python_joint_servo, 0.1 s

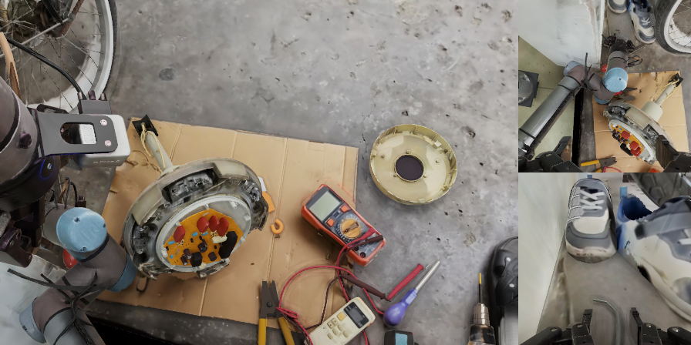R joints -21 -166 -39 -15 108 -194, 426 630 21, -2 79 -62, 100 2 0, 42. L joints -78 -83 -67 -118 95 93, 410 281 533, 2 9 -100, 98 18 4, 88. Camera 338 9 1035, 36 16 -92, 40 -92 0
right.servo_j([-0.373, -2.902, -0.675, -0.257, 1.881, -3.379])
right.gripper.move(0.042)
left.servo_j([-1.354, -1.450, -1.161, -2.063, 1.660, 1.619])
left.gripper.move(0.088)

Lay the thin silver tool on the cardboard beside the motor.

right.servo_j([-0.375, -2.912, -0.663, -0.256, 1.896, -3.389])
left.gripper.move(0.087)
